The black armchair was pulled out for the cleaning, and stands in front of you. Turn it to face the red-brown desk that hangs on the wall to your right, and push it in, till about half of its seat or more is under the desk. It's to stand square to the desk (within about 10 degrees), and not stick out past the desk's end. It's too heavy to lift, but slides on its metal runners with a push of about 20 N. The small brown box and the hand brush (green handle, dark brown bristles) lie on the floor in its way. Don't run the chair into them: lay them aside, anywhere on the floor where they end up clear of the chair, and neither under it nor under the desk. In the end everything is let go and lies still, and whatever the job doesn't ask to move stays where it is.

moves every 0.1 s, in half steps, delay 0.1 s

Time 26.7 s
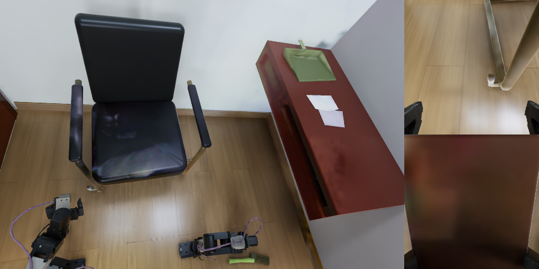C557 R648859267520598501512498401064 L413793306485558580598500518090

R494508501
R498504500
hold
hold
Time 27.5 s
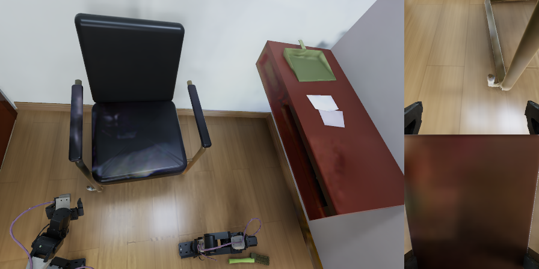C557 R647860267519598502513500401066 L413793306485558580598500518087

R498502500500500500514 L500500500500500500493
hold
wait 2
R504474501
R508450501
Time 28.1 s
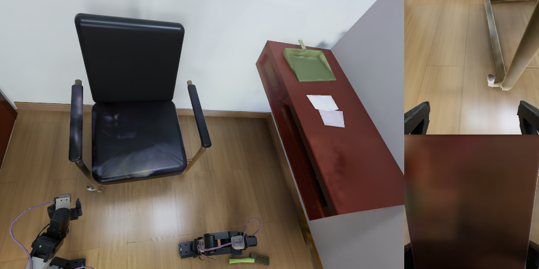C557 R647860267519598502513500401082 L413793306485558580598500518077

R509402508500498498500
R512362514501496492500
R498360562508474479500 L503504509507514497500
R476382607511452469500 L503508519513526494500
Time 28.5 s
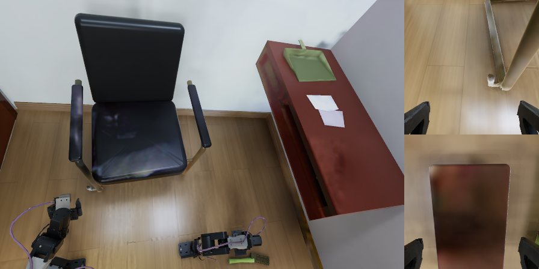C557 R650847268523597503514499401082 L413793306486558580598499518077

R449424646516434464500 L508512526520538491500
R443444657523428459500 L517508531524548492500
R435458653530428456500 L530500538528556491500
R437456656534428453500 L534494540532560491500
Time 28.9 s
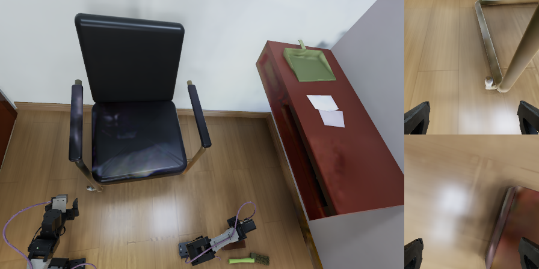C557 R643835290536591521548501412082 L410797308497554584600494507077

R435446655541430450500 L536490539534560492500
R431440659547430451500 L538488537536562492500
R423436655550434454500 L539488535536562492500
R417432654554438456500 L537488533536562492500
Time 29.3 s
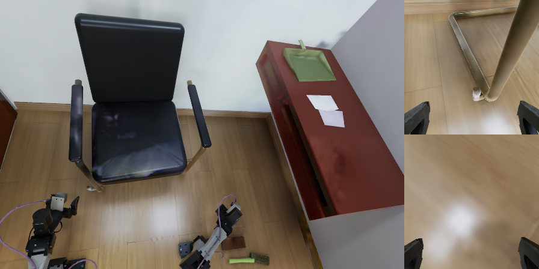C557 R630833311539579547577501436082 L411799312516544588599489487077

R410428651558444459500 L535488530536562492500
R407424644561450462500 L534486526538560492500
R398420637565458466500 L531486523538560492500
R392420632567464473500 L529486519538558492500
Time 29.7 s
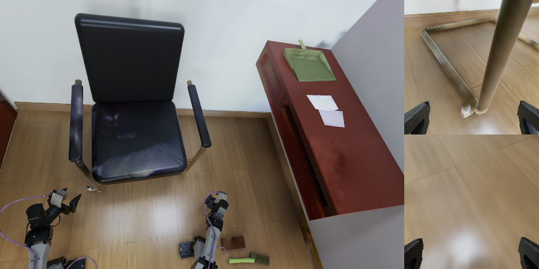C557 R610830335524559577596497473082 L413802319542531585591485460077

R383420618570470479500 L528486517537558494500
R376416607575476488500 L526488515539558495500
R364412583577480499500 L524490512537558494500
R357404563580484507500 L521490510538556492500
